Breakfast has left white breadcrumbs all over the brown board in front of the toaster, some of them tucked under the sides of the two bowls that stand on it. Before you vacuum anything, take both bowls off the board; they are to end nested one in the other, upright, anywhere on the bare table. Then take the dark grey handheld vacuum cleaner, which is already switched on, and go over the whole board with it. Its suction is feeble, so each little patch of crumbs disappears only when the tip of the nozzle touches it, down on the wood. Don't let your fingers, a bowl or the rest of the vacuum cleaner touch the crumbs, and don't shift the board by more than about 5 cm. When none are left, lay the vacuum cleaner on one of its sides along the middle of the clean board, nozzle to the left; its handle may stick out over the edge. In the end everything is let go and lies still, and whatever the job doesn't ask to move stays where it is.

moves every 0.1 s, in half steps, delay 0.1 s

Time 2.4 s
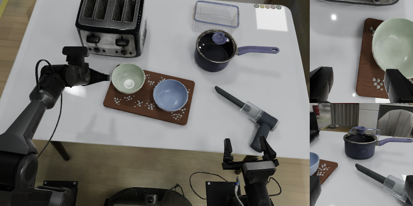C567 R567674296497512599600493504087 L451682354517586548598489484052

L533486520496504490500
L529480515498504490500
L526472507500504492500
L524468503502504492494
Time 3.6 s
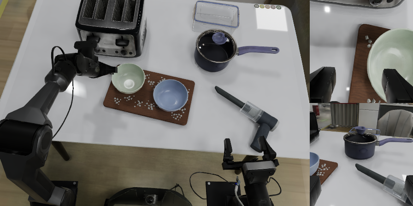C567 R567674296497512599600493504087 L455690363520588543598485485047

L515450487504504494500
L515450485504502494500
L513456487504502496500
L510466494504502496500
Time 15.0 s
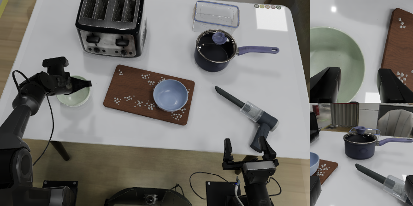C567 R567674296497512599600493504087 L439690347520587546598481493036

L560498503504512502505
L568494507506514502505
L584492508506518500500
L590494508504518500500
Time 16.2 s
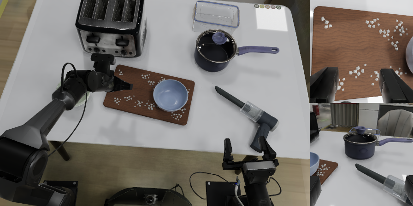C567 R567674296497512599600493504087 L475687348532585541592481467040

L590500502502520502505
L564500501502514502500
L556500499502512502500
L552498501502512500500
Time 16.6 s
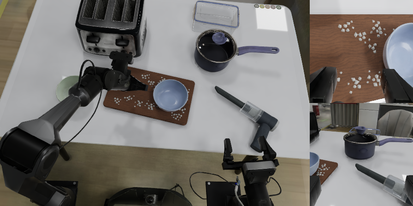C567 R567674296497512599600493504087 L486687348535585538589482459044

L554498501504512500500
L548498500504512500500
L540498500504510500500
L532496500504508500500
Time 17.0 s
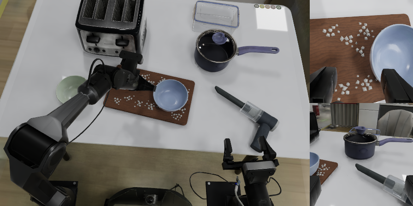C567 R567674296497512599600493504087 L493687348538585536587481454045

L526496501504506500500
L524496501504506502500
L524496503504506502500
L526496503504506500500
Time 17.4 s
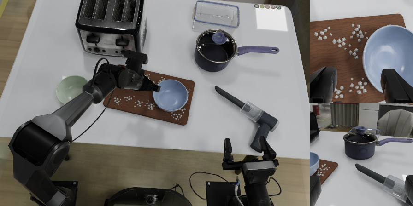C567 R567674296497512599600493504087 L496686348538585535586482452045

L526496501504506500500
L520496501
L514494499
L508496502
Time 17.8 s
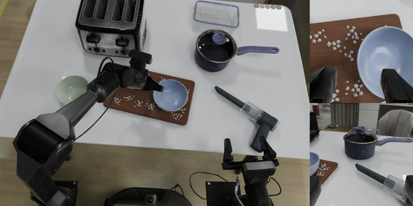C567 R567674296497512599600493504087 L498687348539585535585482450045

L506496502
L506494502
L506494502
L506496502
L506496502
L504496504
L502496504
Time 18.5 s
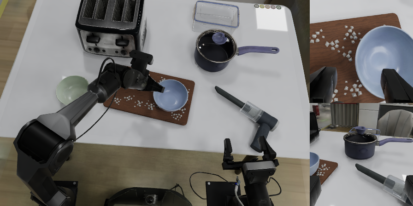C567 R567674296497512599600493504087 L499686348539585535584482449045

L500496504
hold
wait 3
L508526510500498500494
L517546517500498500494
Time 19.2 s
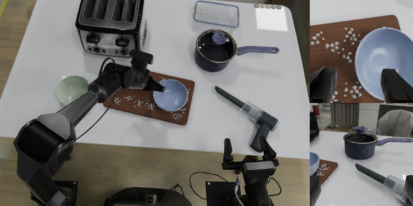C567 R567674296497512599600493504087 L499687348539585536584483449043

L519552517
L517550513498500500493
L517540511498500498493
L516532509
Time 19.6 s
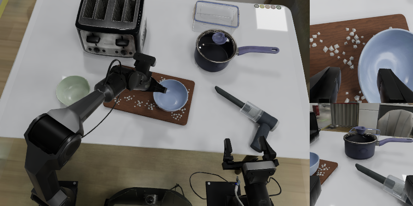C567 R567674296497512599600493504087 L502695351538585536585483450033

L512524505
L510520504500500498494
L510516502500500498494
L508516502
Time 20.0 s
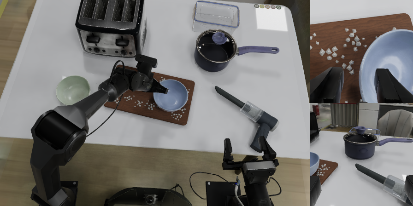C567 R567674296497512599600493504087 L503699353539585536585483450028

L508518500
L506512498
L506510498
L504512498
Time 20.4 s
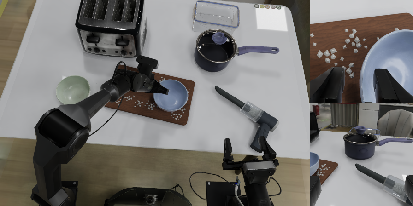C567 R567674296497512599600493504087 L504701353539585536585482450028

L504510498
L504506496
L502502496
L502500494
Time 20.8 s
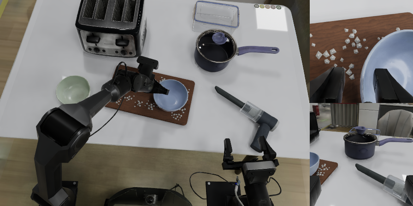C567 R567674296497512599600493504087 L504703353539585536585482450028

L502500494
L502500496
L502500496
hold
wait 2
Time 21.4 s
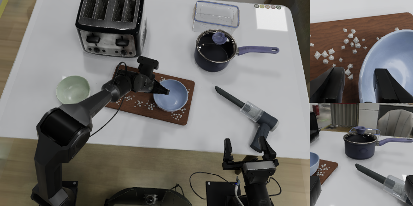C567 R567674296497512599600493504087 L504703353539585536585482450028

hold
L498502498500502502473
L498500498500502502473
L500486498500500500487
L498474498
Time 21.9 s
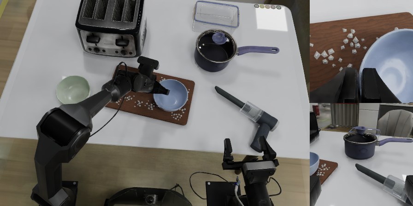C567 R567674296497512599600493504087 L504703353539585536585482450003

L498436496
L500400498
L500410502
L500442504
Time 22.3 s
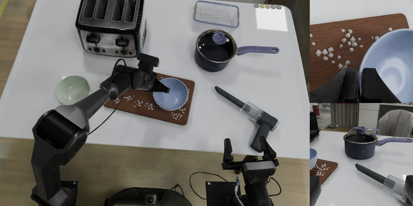C567 R567674296497512599600493504087 L504693352539585535584482449003

L498476504
L500488504
L500488504
L500486506
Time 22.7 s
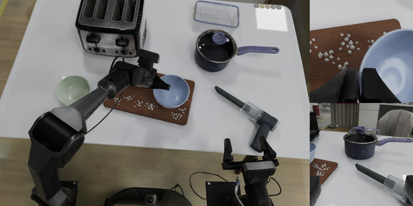C567 R567674296497512599600493504087 L504691352539585535585482450003

L500488506
L500490504
L500494502
L500496500
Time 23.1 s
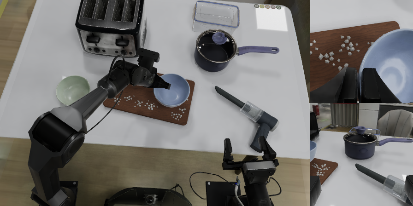C567 R567674296497512599600493504087 L504690353539585535585482450003

hold
hold
hold
hold
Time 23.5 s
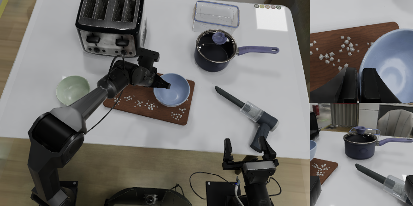C567 R567674296497512599600493504087 L504690353539585536585482450003

L470502501500496500498
L440502503500490500498
L416504504500484498498
L430506507502486498498
L430508505500486498498
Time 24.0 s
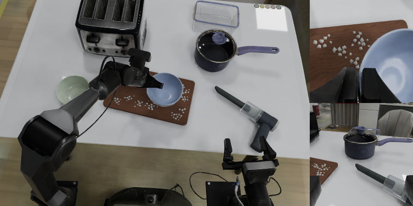C567 R567674296497512599600493504087 L494689353537585538588482455003

L426512502500486500498
L414514498498484500498
L432514501498486500498
L432514499498486500498
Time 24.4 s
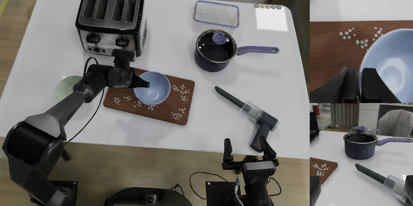C567 R567674296497512599600493504087 L483689352534585541591482462003

L426516498496486500498
L412518496496484500498
L432518497496488500498
L432520495494488500498
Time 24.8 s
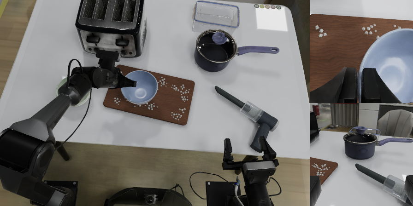C567 R567674296497512599600493504087 L471688352531585543593482469003

L426520492494486500498
L413522488492484500498
L435524487492488500498
L435524489492488498498
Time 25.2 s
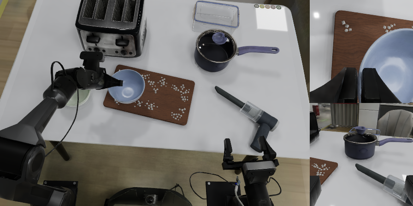C567 R567674296497512599600493504087 L459688351527585546595482476003

L429524487490488498498
L415526488490486498498
L437526489490490498498
L439528487490488498498
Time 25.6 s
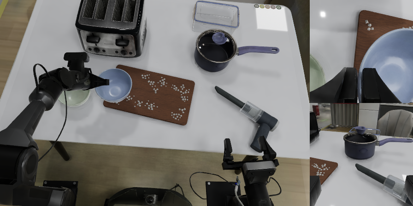C567 R567674296497512599600493504087 L448687351524585547597482483003

L431528485490486496498
L419530484490484496498
L441528487490490496498
L443534487490490494498
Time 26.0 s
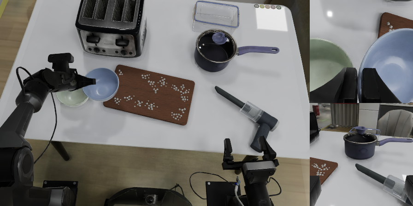C567 R567674296497512599600493504087 L436687351520585549598483490003

L435538485488488495498
L423542484488486493498
L443542485488488493498
L445542487488488493498
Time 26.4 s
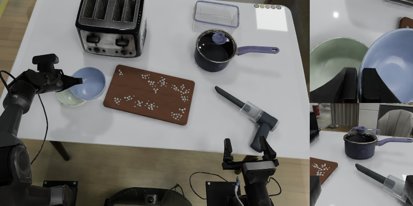C567 R567674296497512599600493504087 L424688350517584551598483497003

L437542489490488492498
L431540491490486492498
L435554491492486492498
L446570493492488492498
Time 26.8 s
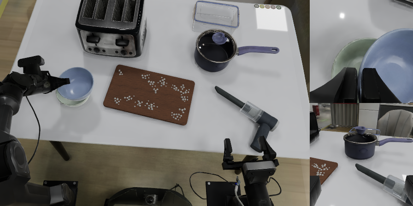C567 R567674296497512599600493504087 L414690350513585552598482504003

L472580493492492492498
L492586490490496492498
L507578486490500492498
L511566485490500492498
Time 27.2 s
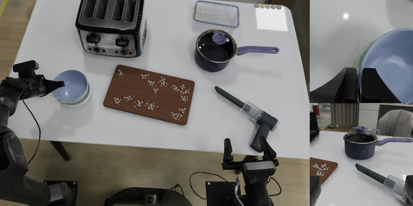C567 R567674296497512599600493504087 L409697350512585552598483507003

L511552485490500492498
L511544487490500490498
L511540485490500490524
L513538485490500490524
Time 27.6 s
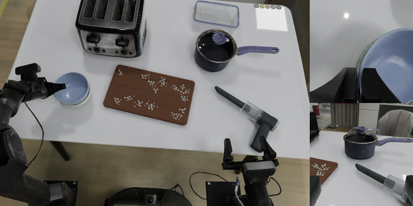C567 R567674296497512599600493504087 L409700350511585552598483506010

L513538485490500490516
L511538483490500490500
L511538483490500490500
L511530487490500492500
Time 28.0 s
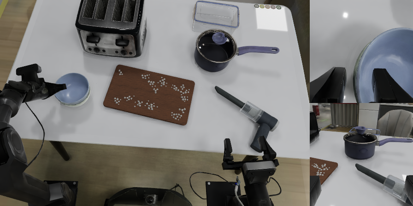C567 R567674296497512599600493504087 L410702349513585551598481507025

L508518492494502494500
L506482492
L504450492498504498500
L496424498502500502510
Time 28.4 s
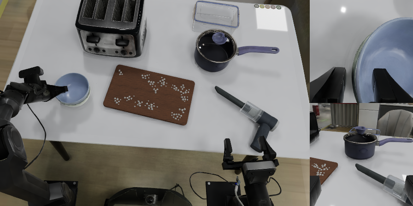C567 R567674296497512599600493504087 L411702347515587548597479507025

L488406509506498506510
L487412513508498508506
L489426513508498506500
L492452508506498506500
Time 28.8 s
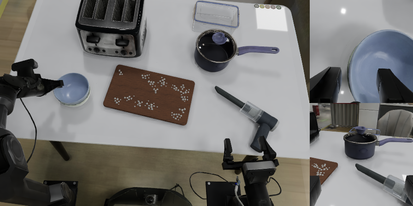C567 R567674296497512599600493504087 L410691348514586549598481506035

L492470506506498504500
L492480506504498504500
L494482506
L494482506
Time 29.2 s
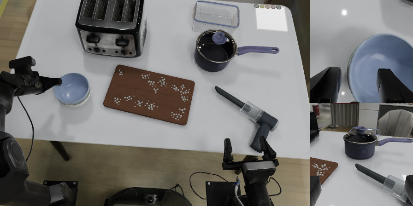C567 R567674296497512599600493504087 L410689348513586549598481507035

L494482506506498502500
L496484506
L496490506
L496494504
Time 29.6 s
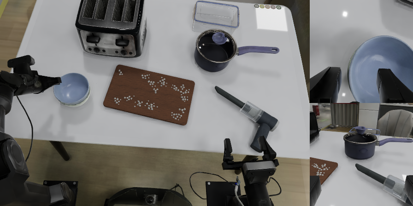C567 R567674296497512599600493504087 L410687349512585551598482507035

L496496502
hold
R502506502488500493500 L481484483504490508500
R502512502477498483500 L464470462509480516500
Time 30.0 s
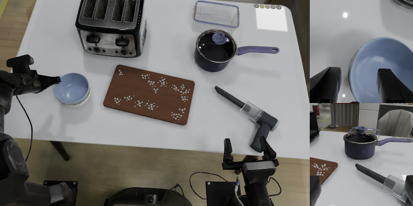C567 R567675296497514599600493504087 L409686349511585552598483507035

R502508502477498483500 L464474462507478516500
R504498504477498479500 L458476452509476518500
R506494504473498477500 L453476446511472519500
R504492504479498481500 L462482456509478516500
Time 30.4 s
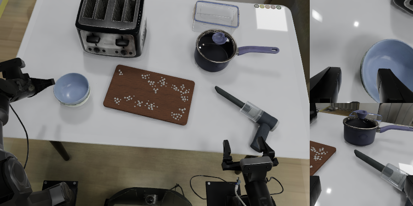C567 R568679296498530595599485507087 L404679341496581558598490519035

R506494504475496479500 L460478454511476517500
R506496504473496477500 L456474450515474521500
R506494504477496483500 L462482460513478517500
R508494506475496481500 L462480462515480517500
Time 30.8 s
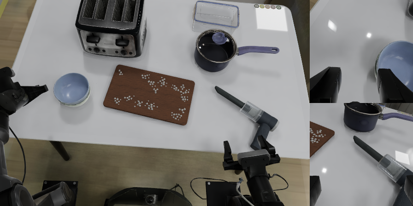C567 R568680296500543590596476512087 L399674333482576562595496532035

R510496506471494477500 L462476460517480519500
R512494507465492476500 L466478464515482519500
R514494509461490474500 L471484473513484515500
R517496511461488474500 L477494489507490512500
